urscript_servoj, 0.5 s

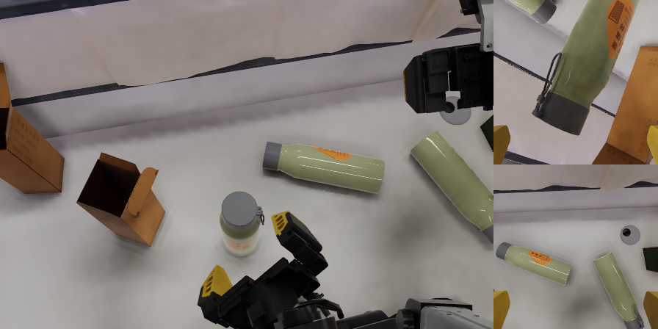R joints -13 78 99 -83 -6 -10, 281 -278 316, 49 -1 -87, -2 -100 -1, 94. L joints -87 88 70 -79 -53 52, 148 -5 200, 80 12 -59, -42 81 -40, 94. Camera 46 18 802, 34 -6 -94, -18 -98 0
servoj([-0.2267, 1.3530, 1.7210, -1.4437, -0.0963, -0.1719]) # right
rq_move(0) # right
servoj([-1.5208, 1.5319, 1.2250, -1.3796, -0.9303, 0.9017]) # left
rq_move(0) # left

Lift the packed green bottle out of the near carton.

servoj([-1.5759, 1.8068, 1.1147, -1.3527, -1.1086, 1.0347]) # left
